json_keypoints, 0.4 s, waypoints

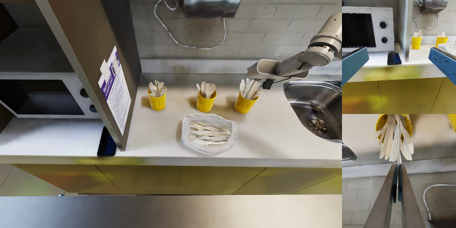R 617 -381 225, 66 -9 -75, 17 98 4, 2. L 159 280 135, 100 -9 1, -9 -100 0, 94. Base. Head 0 52. Camera 60 -1 681, 62 0 -78, -1 -100 0
{"right": {"points": [537.8, -371.0, 314.4, 615.1, -392.0, 224.4, 618.8, -370.8, 225.2]}, "left": {"points": [39.4, 290.8, 134.4, 153.9, 223.4, 135.5, 164.0, 337.0, 135.3]}, "base": [0.0, 0.0, 0.000], "head": [0.000, 0.901]}

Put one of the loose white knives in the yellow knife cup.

{"right": {"points": [552.1, -379.8, 286.7, 624.0, -395.6, 191.4, 627.4, -375.9, 192.8]}, "left": {"points": [39.5, 290.9, 134.4, 153.9, 223.3, 135.7, 164.2, 336.9, 135.5]}}
